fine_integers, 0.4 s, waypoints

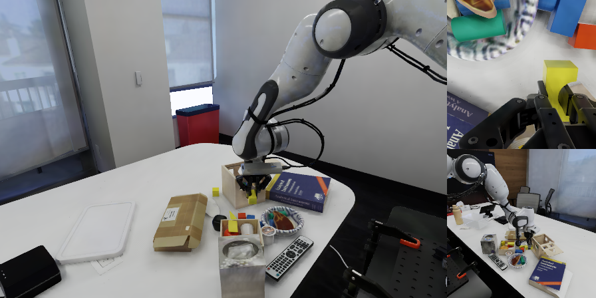R 624 -189 78, 4 -2 -100, 73 69 2, 20. Camera 158 544 616, 59 -72 -37, -78 -63 -3
62418,-18875,7785,12223,28420,-12,1956

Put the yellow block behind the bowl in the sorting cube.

60963,-18679,18130,12991,28371,-200,4
